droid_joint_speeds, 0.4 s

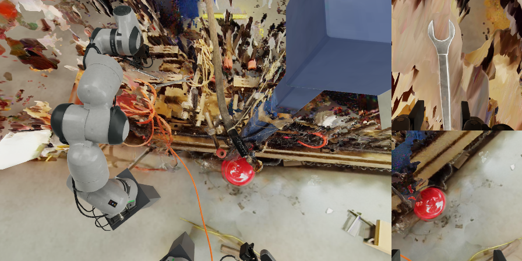R joints -2 -64 -9 -163 -6 127 -7, 346 -308 1244, 46 -1 -89, 1 -100 2, 89. L joints 23 25 24 -94 -11 115 -64, 487 694 1094, -2 -2 -100, 93 38 -3, 40. Camera 297 -1 2101, 18 22 -96, 78 -62 0

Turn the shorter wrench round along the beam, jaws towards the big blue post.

[0.00, 0.00, 0.00, 0.00, 0.00, 0.00, 0.00, 0.00, 0.01, 0.06, -0.01, -0.08, -0.05, 0.14, 0.01, 0.55]
